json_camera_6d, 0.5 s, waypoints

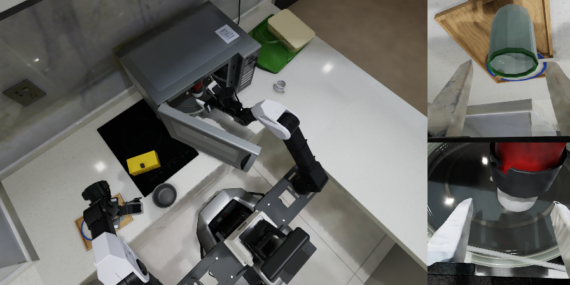R -45 -220 946, -71 -48 52, 67 -70 26, 76. L -387 282 791, -33 38 86, 21 92 -33, 68. Camera 926, 0 -34 -94
{"right": {"position": [-0.045, -0.220, 0.946], "rotation": [-0.237, -0.536, -0.811, 0.668, -0.696, 0.265], "gripper": 0.076}, "left": {"position": [-0.387, 0.282, 0.791], "rotation": [0.920, -0.067, 0.387, 0.206, 0.922, -0.329], "gripper": 0.068}}

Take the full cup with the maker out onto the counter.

{"right": {"position": [-0.053, -0.228, 0.956], "rotation": [-0.271, -0.547, -0.792, 0.661, -0.704, 0.260], "gripper": 0.076}, "left": {"position": [-0.387, 0.282, 0.791], "rotation": [0.920, -0.066, 0.387, 0.205, 0.922, -0.329], "gripper": 0.068}}
